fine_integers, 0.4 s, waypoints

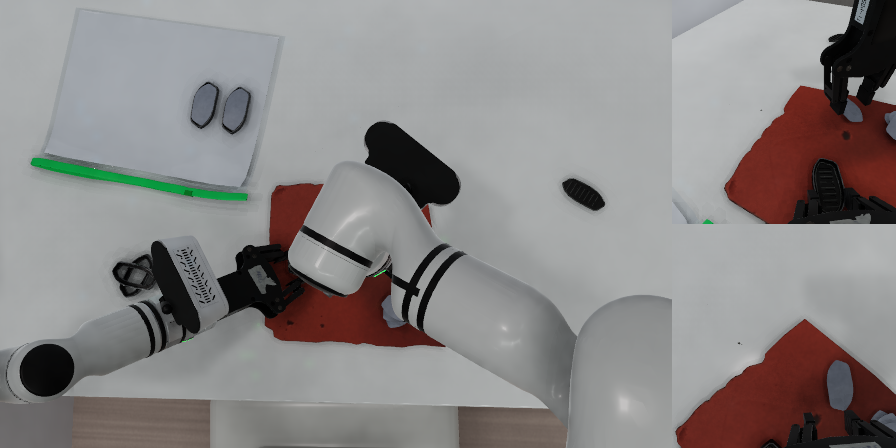R 316 -129 56, 1 0 -100, -63 -78 0, 32. L 297 -19 21, 34 -59 -73, -86 -50 0, 30. Camera 282 -191 843, 9 14 -99, 3 -99 -14
31610,-12941,5642,-29609,10421,-108,3157,29735,-1863,2079,22788,-13051,8901,2964

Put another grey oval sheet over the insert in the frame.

31144,-15106,5137,-30133,8690,-85,3296,29741,-1865,2095,22803,-13023,8887,1892
